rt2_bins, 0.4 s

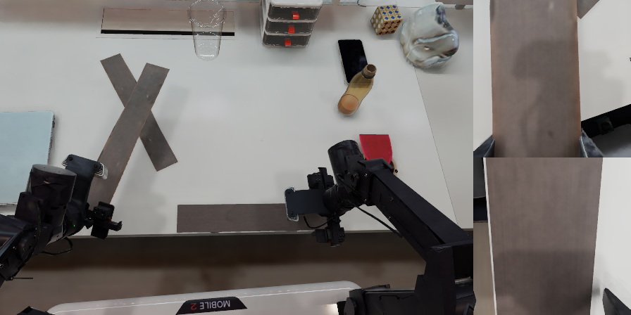R 220 -243 18, 0 24 -97, 100 -3 -1, 83. L 233 216 132, 45 -17 -87, -35 -94 0, 57. Camera -3 10 859, 41 -10 -91, -8 -99 7

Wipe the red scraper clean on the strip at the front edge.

0 131 112 162 139 120 95 8 128 128 128 128 128 128 126
